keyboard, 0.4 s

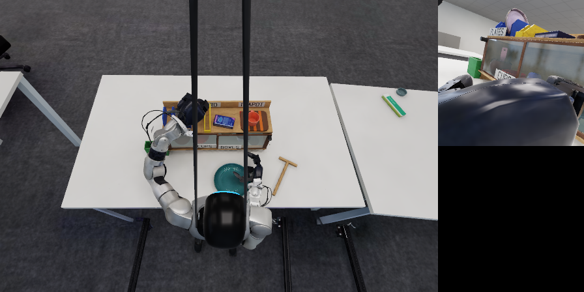R 118 945 410, -83 -22 51, 56 -23 80, 94, tips -24 27 117, -28 136 118, -53 46 56. L -95 706 550, -20 48 86, 94 -17 31, 57, tips 12 51 125, 17 122 124, 51 52 62. Camera 1049, 2 89 46, 100 -2 0

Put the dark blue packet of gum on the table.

L> d46 f1 w41 k17 q10 l22 z19 thumb 2 -6 0 index 1 5 0
